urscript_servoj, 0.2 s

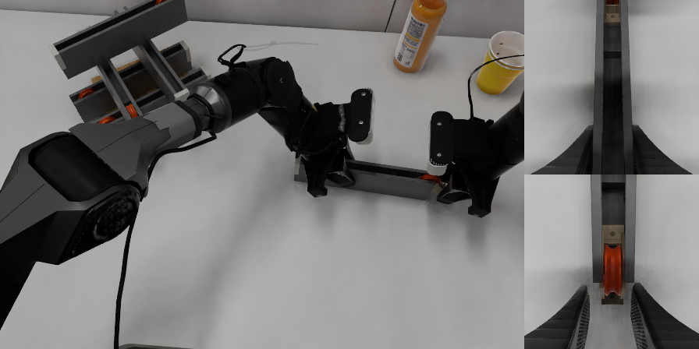R joints -1 119 -75 16 54 -96, 376 -257 36, -2 25 -97, 100 -7 -4, 27. L joints -36 144 -118 -38 54 77, 387 -114 33, -7 -59 -80, -100 7 3, 21. Camera 25 -23 687, 47 5 -88, 10 -100 0
servoj([-0.0221, 2.0710, -1.3106, 0.2841, 0.9367, -1.6694]) # right
rq_move(187) # right
servoj([-0.6359, 2.5109, -2.0599, -0.6594, 0.9346, 1.3490]) # left
rq_move(201) # left

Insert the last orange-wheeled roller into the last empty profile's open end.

servoj([-0.0834, 2.0704, -1.3065, 0.2750, 0.9434, -1.7269]) # right
rq_move(185) # right
rq_move(255) # left
